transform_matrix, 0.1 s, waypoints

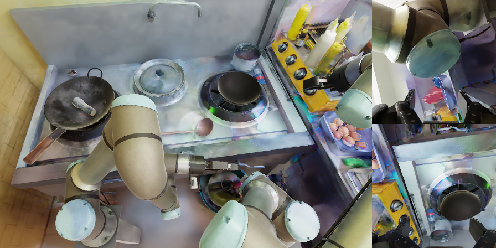R 380 -429 433, 50 -1 -86, 0 100 -2, 88. L 189 -172 192, -4 -100 -8, 29 6 -95, 66. Camera -86 13 944, 53 0 -85, 0 -100 1
right matrix: -0.865 -0.001 0.502 0.380 -0.009 1.000 -0.014 -0.429 -0.502 -0.017 -0.865 0.433; gripper: 0.088
left matrix: -0.955 0.293 -0.037 0.189 0.058 0.063 -0.996 -0.172 -0.289 -0.954 -0.077 0.192; gripper: 0.066

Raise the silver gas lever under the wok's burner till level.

left matrix: -0.949 0.311 -0.056 0.183 0.076 0.051 -0.996 -0.157 -0.307 -0.949 -0.072 0.202
